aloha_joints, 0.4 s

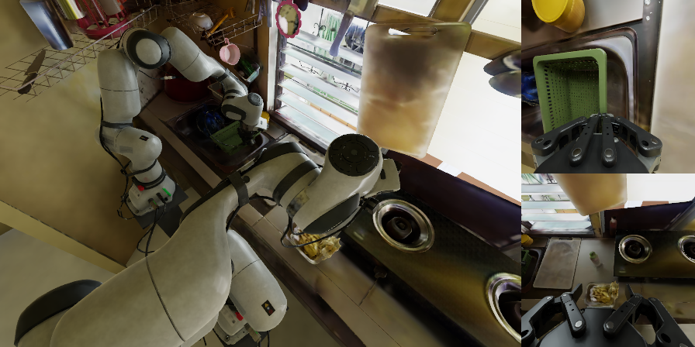R joints -6 -63 -6 -160 0 124 -10, 349 -384 543, 48 0 -88, 0 -100 0, 89. L joints 26 24 -38 -131 48 136 -49, 493 256 186, 1 28 -96, -3 -96 -28, 5. Camera -60 -446 1089, 42 43 -80, 72 -70 0
[0.450, 0.423, -0.668, -2.290, 0.839, 2.373, -0.847, 0.05, -0.105, -1.103, -0.101, -2.791, -0.005, 2.170, -0.181, 1.00]

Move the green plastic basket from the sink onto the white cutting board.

[0.346, 0.385, -0.742, -2.187, 0.717, 2.215, -0.874, 0.00, -0.105, -1.103, -0.101, -2.791, -0.005, 2.170, -0.181, 1.00]
